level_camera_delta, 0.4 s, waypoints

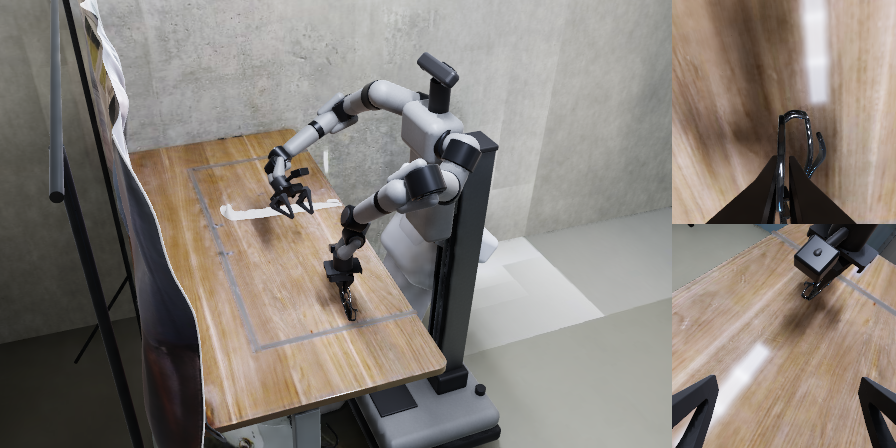R -108 1103 1671, 56 48 -67, -62 -30 -73, 89. L 18 1217 1437, -1 100 0, 98 1 20, 7. Camera 1252, 0 56 83, 100 0 0

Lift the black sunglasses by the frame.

R491501469482530461500 L501500501500500499493
